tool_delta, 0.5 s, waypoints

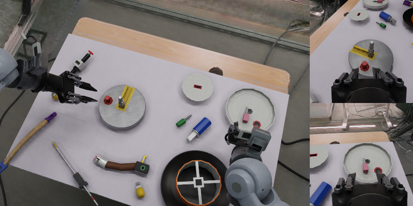R 270 914 311, 25 71 66, 94 -1 -35, 51. L -185 897 405, 68 73 7, 10 1 -99, 34. Camera 983, 0 92 39, 100 0 0

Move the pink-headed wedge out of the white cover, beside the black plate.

R501499509502500496472 L501499498500500500501
